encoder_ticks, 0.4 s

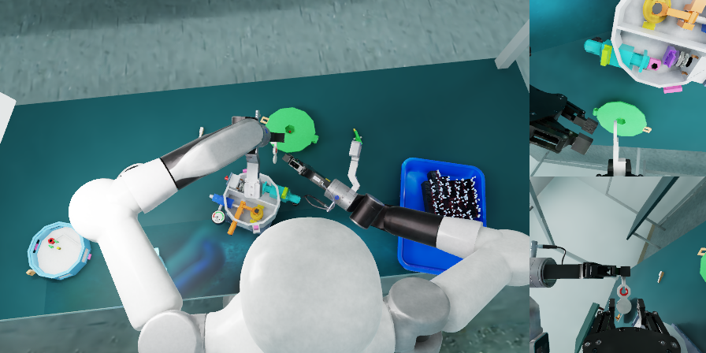R joints 56 60 -95 -110 126 -23 20, 453 -47 222, 68 74 1, 36 -31 -88, 34. L joints -98 26 98 -87 29 -31 -53, 516 -8 239, 37 -31 -88, 26 94 -22, 16. Camera 8 51 1260, 36 -2 -93, -9 -100 -1
2681,2729,962,797,3482,1790,2270,34,931,2343,3162,1060,2374,1696,1446,16

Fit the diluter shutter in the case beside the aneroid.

2680,2730,961,795,3481,1790,2273,34,931,2343,3162,1060,2374,1696,1446,0
